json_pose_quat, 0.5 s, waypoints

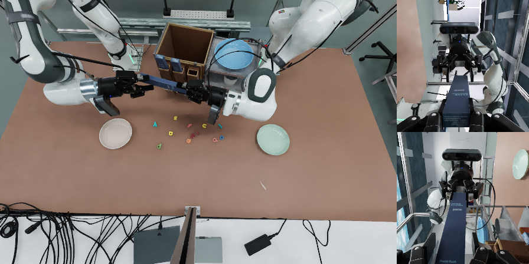R 473 -164 431, -17 98 0, 0 0 -100, 55. L 490 -45 427, -24 -97 3, 2 3 100, 33. Camera 837 26 930, -32 0 -95, -2 100 1
{"right": {"position": [0.473, -0.164, 0.431], "rotation": [0.703, -0.706, -0.061, 0.062], "gripper": 0.055}, "left": {"position": [0.490, -0.045, 0.427], "rotation": [0.712, 0.691, -0.081, -0.093], "gripper": 0.033}}

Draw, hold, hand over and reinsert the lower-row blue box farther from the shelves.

{"right": {"position": [0.473, -0.205, 0.431], "rotation": [0.704, -0.705, -0.061, 0.061], "gripper": 0.056}, "left": {"rotation": [0.713, 0.690, -0.079, -0.094]}}
